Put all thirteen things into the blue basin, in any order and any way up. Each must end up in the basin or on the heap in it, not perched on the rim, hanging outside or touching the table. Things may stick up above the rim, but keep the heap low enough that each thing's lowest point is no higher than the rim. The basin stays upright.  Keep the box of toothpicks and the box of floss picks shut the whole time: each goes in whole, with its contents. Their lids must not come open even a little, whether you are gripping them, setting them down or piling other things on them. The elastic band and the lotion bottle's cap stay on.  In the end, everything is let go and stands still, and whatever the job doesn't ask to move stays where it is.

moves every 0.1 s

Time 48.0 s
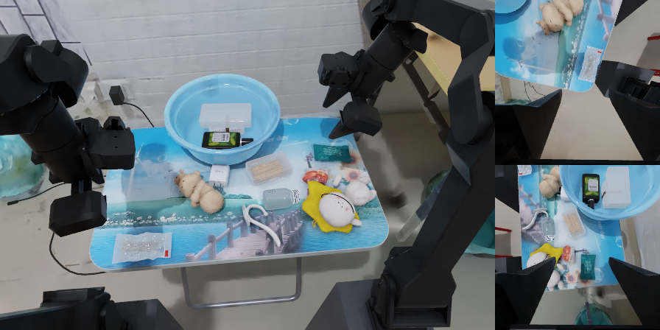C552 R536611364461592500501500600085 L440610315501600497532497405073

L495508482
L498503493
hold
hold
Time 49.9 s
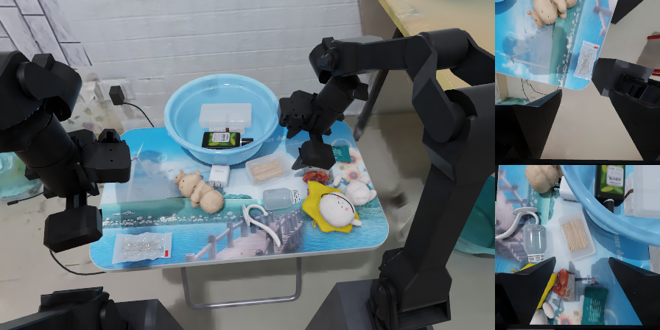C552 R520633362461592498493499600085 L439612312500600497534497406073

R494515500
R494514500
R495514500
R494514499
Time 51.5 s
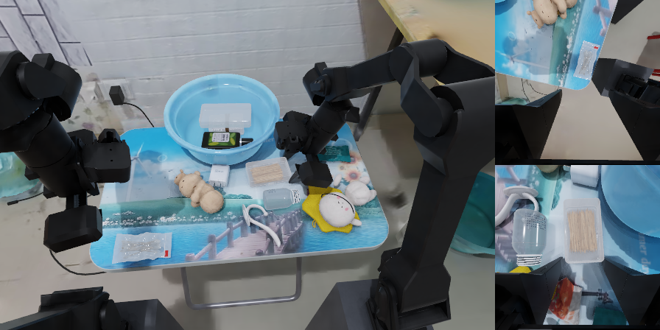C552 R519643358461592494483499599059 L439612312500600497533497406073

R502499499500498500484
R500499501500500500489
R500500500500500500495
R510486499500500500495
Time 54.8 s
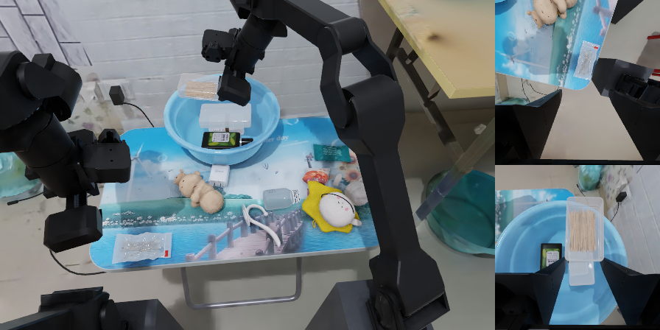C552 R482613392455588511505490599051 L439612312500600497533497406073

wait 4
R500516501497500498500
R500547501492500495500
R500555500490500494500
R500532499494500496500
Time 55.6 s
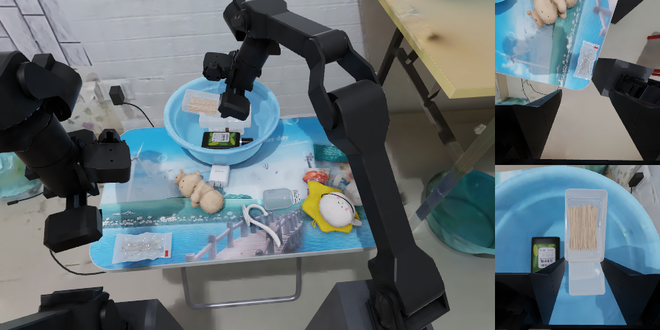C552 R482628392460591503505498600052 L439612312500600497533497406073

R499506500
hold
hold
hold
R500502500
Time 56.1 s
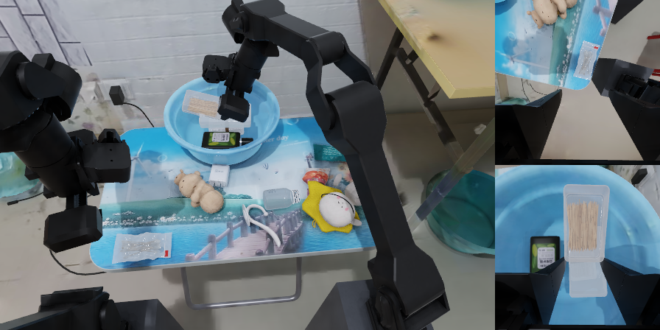C552 R482629392460592503504499600052 L439612312500600497533497406073

R500504500
R501505500
R500506499
R500505499
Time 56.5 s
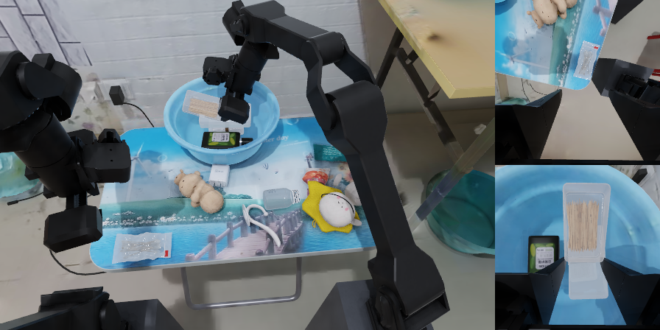C552 R482630392460592503504498600052 L439612312500600497533497406073

R500500500
R500500500
hold
hold
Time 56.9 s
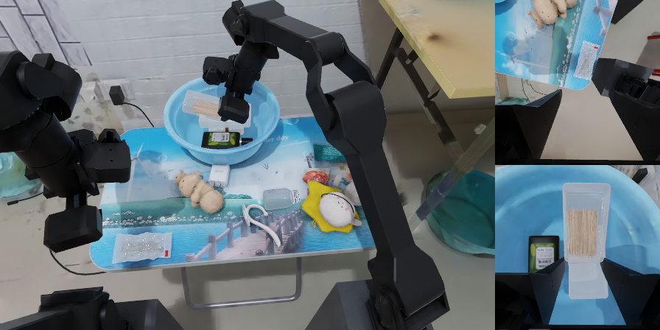C552 R482630392460592503504499600052 L439612312500600497533497406073

hold
R500501500500500500516
R500500500500500500516
R501501499500500500510
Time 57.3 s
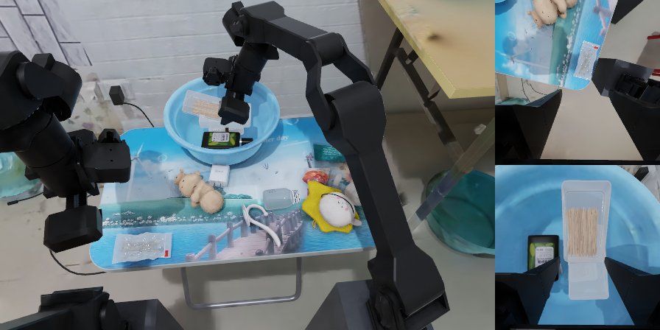C552 R482630392460592503504499600068 L439612312500600497533497406073

R500498500
R500480500503500502500
R500462500505500503500
R506457496503505502500
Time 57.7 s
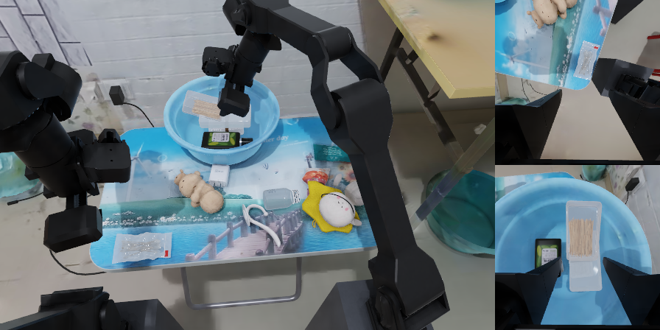C552 R482621391458591507505495600066 L439612312500600497533497406073

R513462492500509501500
R523471486496509498509
R528476483494508497509
R518486488496504498500
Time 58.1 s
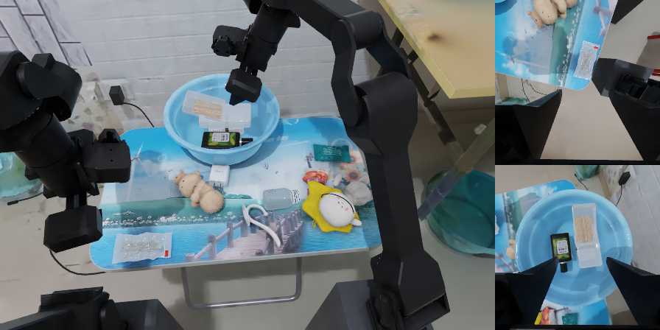C552 R491610387461592507516500599076 L439612312500600497533497406073

R506495496
hold
hold
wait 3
R501501500500502500500
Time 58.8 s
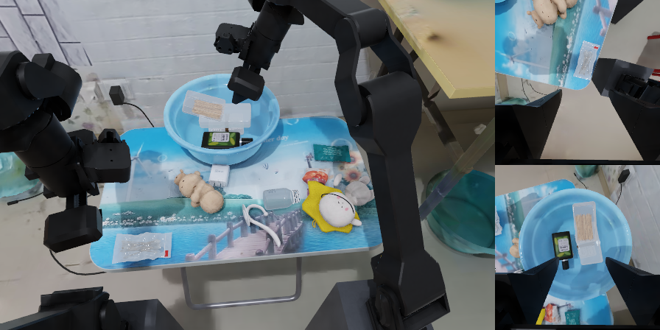C552 R491609386462592506517500599074 L439612312500600497533497406073

R506503499497506499500
R513505498493511498500
R521506497491517498500
R526508495488522497500
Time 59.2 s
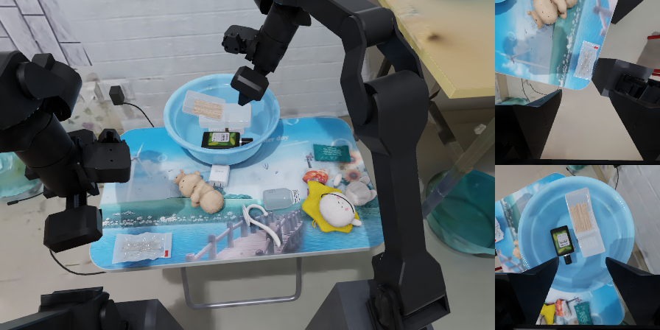C552 R497611385465594504534508594074 L439612312500600497533497406073

R530510493486526496500
R533510491485529496500
R534510488484532495500
R537509485483534494500
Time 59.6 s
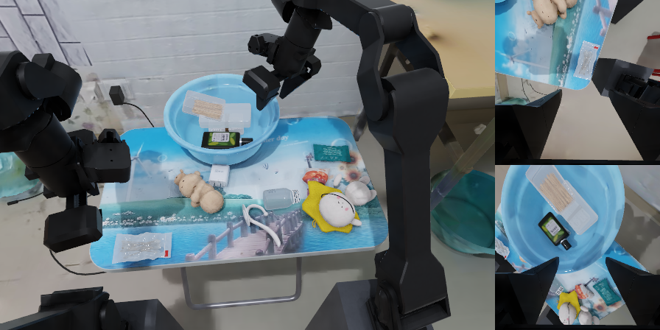C552 R511615382473596497569521569074 L439612312500600497533497406073

R536509483484535494500
R536510482484535493500
R534509481484534493500
R532507480485533493500
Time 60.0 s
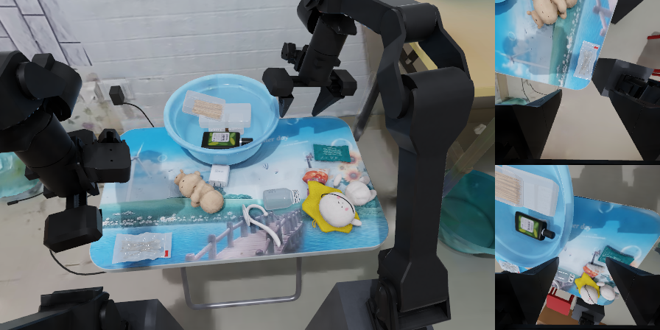C552 R525618375480597487594522524074 L439612312500600497533497406073

R529506480487531493500
R526506481488528493500
R522505483490524493500
R518503485492520494500
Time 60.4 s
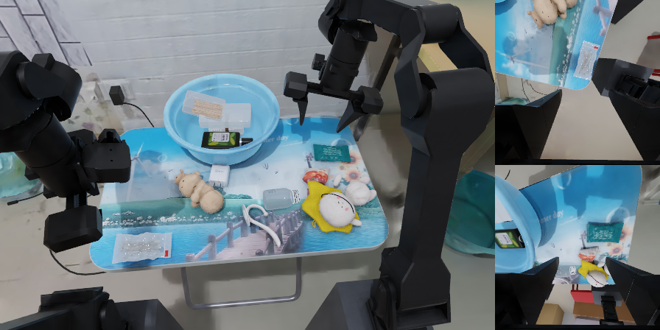C552 R535620368484597480598513485074 L439612312500600497533497406073

R513502489494515496500
R507501494496509498500
R503501497498504499500
hold
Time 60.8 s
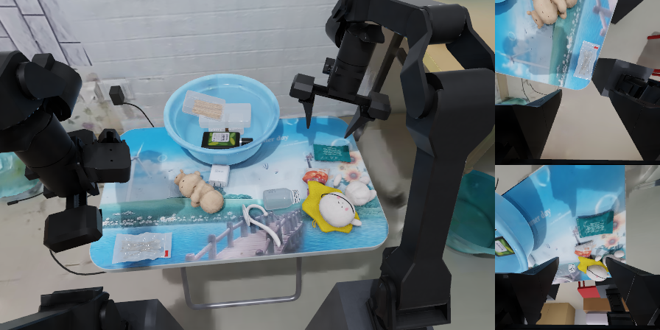C552 R538620366485596477596509474074 L439612312500600497533497406073

hold
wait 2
R497512495498499499500
R493537485495498496500
R491557473492497494500
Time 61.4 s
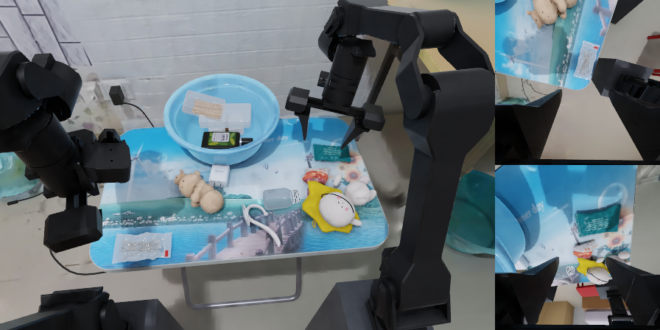C552 R536629362489595472597505476074 L439612312500600497533497406073

R494550473493497494500
R497523486497499497500
R500505497
hold
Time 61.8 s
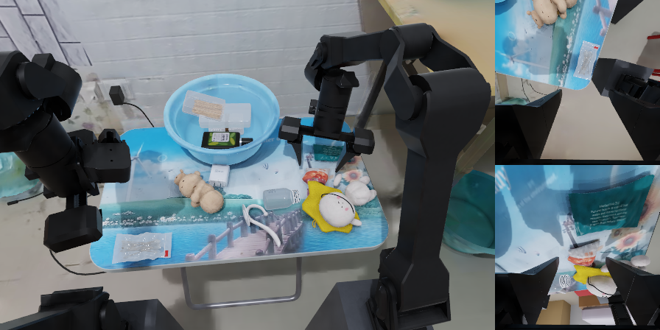C552 R535638357493595468597499478074 L439612312500600497533497406073

hold
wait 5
R499505499
R499511497
R499514496
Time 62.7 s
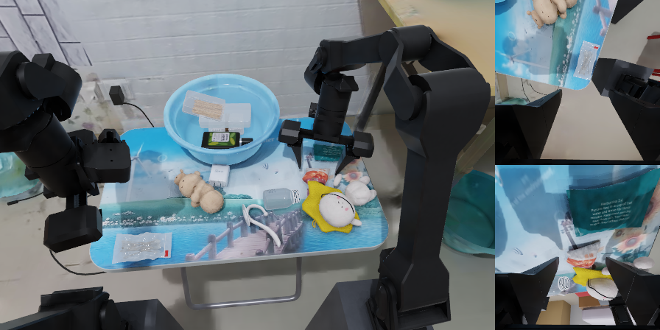C552 R535641356493595468597499478074 L439612312500600497533497406073

R498515495
R499509497
R500504499
hold
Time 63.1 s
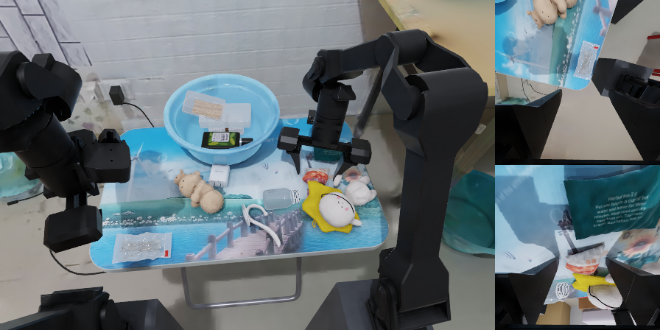C552 R535644355494595468597499478074 L439612312500600497533497406073

R500499500500500500464
R499498501500500500464
R500499500500500500478
R500500501500500501494
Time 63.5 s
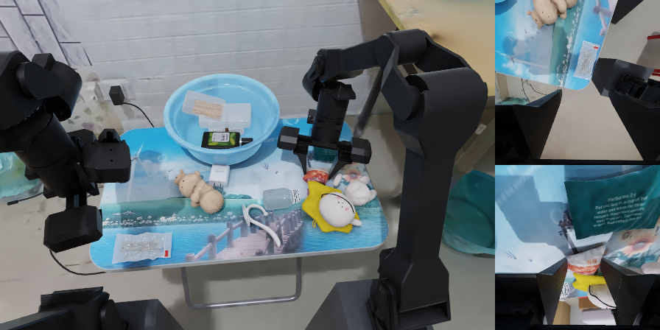C552 R535644355494595468597499478045 L439612312500600497533497406073

R500500500500500500494
R500500501500500500494
R502479506500500500504
R504456513
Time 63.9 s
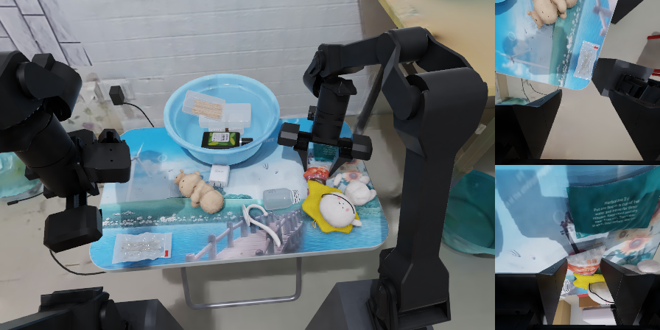C552 R535642356493594468597499477045 L439612312500600497533497406073

R495448512504495501500
R484453508507489502500
R472460507509488502500
R468463508510490502500
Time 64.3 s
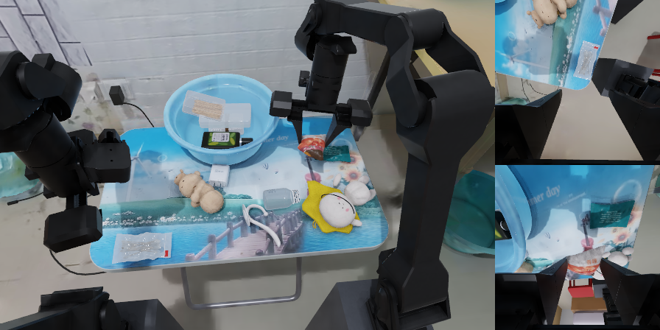C552 R528621360494597476599503490045 L439612312500600497533497406073

R464468508511491503500
R462470509512492504500
R477483506507496503500
R492493503503499501500
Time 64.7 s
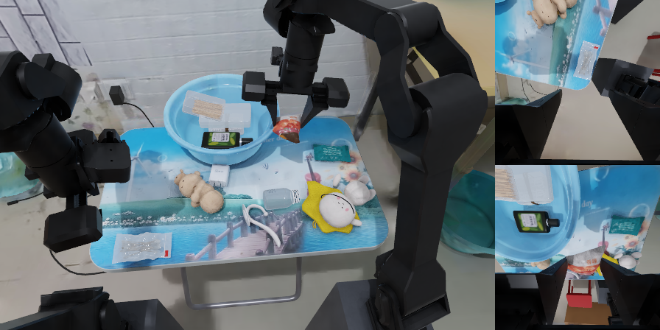C552 R516612362492599487600508500045 L439612312500600497533497406073

R501500501
hold
hold
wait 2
R494499503501497500500
